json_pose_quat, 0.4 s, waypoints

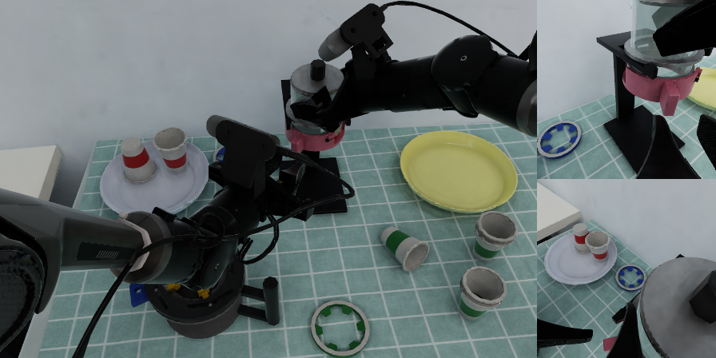R 524 5 206, 54 67 -51, 78 -63 0, 70. L 448 47 151, 82 -51 -25, -53 -85 2, 30. Camera 17 49 586, 68 4 -73, 1 -100 -4
{"right": {"position": [0.524, 0.005, 0.206], "rotation": [0.216, -0.783, -0.374, -0.447], "gripper": 0.070}, "left": {"position": [0.448, 0.047, 0.151], "rotation": [0.175, 0.761, -0.211, 0.588], "gripper": 0.030}}

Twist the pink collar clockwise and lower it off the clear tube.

{"right": {"gripper": 0.057}, "left": {"position": [0.451, 0.049, 0.159], "rotation": [0.174, 0.749, -0.206, 0.605]}}
